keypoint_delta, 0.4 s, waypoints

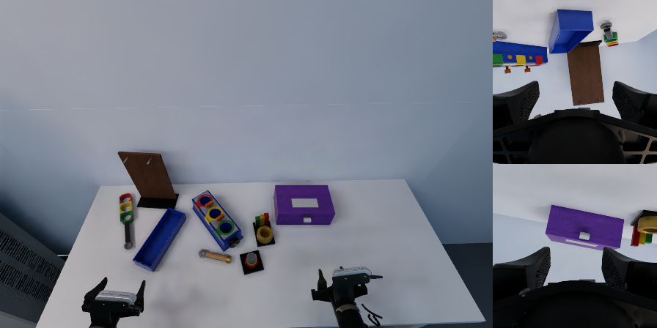R 252 766 256, 5 49 87, -98 18 -5, 55. L -348 761 222, 1 36 93, -99 -12 5, 100. Camera 916, 0 74 67, 100 0 0

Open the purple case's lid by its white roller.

R488468690485595421491570424
